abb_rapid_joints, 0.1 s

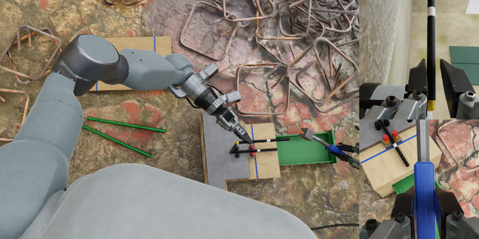R joints 31 6 -106 89 39 20 -50, 321 -353 259, 8 63 -77, 99 -12 1, 16. L joints 10 -76 90 -46 -106 36 76, 280 -131 225, -46 -89 -1, 1 -1 100, 15. Camera 108 20 1174, 18 6 -98, 31 -95 0
T_ROB_R: MoveAbsJ [31.0,5.6,-105.6,89.0,38.8,19.8,-50.1], vmax, fine, tool0;
T_ROB_R: g_MoveTo 16.0;
T_ROB_L: MoveAbsJ [10.5,-76.1,89.7,-45.9,-105.8,36.2,75.7], vmax, fine, tool0;
T_ROB_L: g_MoveTo 14.9;

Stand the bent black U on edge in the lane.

T_ROB_R: MoveAbsJ [30.9,10.0,-105.8,86.8,29.8,19.6,-49.2], vmax, fine, tool0;
T_ROB_R: g_MoveTo 0.0;
T_ROB_L: MoveAbsJ [10.5,-76.2,89.7,-45.9,-105.8,36.2,75.6], vmax, fine, tool0;
T_ROB_L: g_MoveTo 22.8;
